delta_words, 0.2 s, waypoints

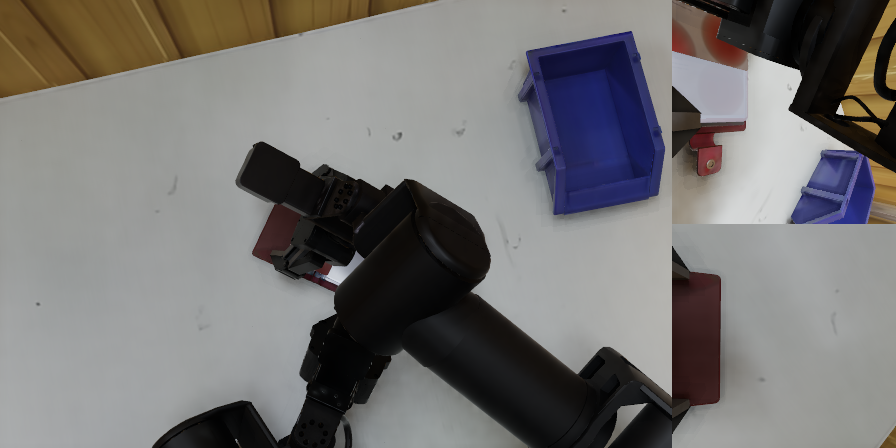R -44 938 180, -43 89 17, 40 2 92, 85. L 41 923 96, 34 52 78, 92 0 -40, 0. Camera 954, 0 98 19, 100 0 0

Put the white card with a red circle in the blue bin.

R right 4 up 34 away 19 tipaway 1 ccw 4 tipright 1 close 10 L near 3 tipaway 0 open 40
